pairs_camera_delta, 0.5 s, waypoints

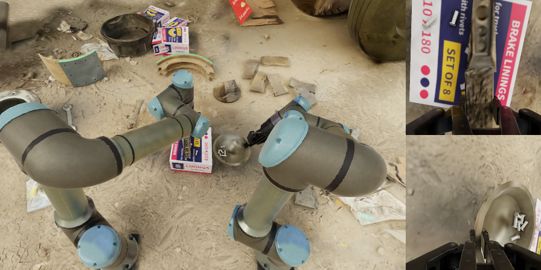R 214 49 1049, -61 57 55, -74 -18 -64, 12. L -79 -43 1047, -3 51 86, -100 6 -7, 38. Camera 991, 3 -56 -83

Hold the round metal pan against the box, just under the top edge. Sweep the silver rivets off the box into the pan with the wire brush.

R: position x=-1 y=+10 z=-1 grip=-12 | L: position x=+1 y=+3 z=+4 rotation rx=-0.1 ry=+0.0 rz=+0.0 grip=-38
